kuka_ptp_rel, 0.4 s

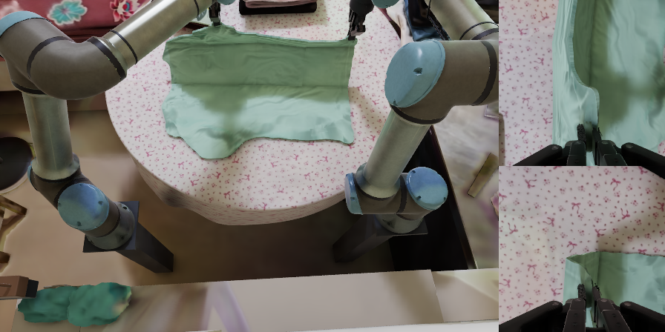R joints 87 -79 95 -104 -90 -91, 555 -356 223, -4 0 -100, -100 2 4, 9. L joints 46 -65 66 -92 -92 -132, 572 90 290, -3 -2 -100, -100 2 3, 9. Camera -315 28 1122, 41 -2 -91, -5 -100 -1

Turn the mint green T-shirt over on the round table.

R: PTP_REL {A1 0.03, A2 0.46, A3 -0.03, A4 -0.44, A5 0.00, A6 0.03}
R: GRIP(0.0)
L: PTP_REL {A1 0.00, A2 0.39, A3 -0.08, A4 -0.12, A5 0.38, A6 0.09}
L: GRIP(0.0)
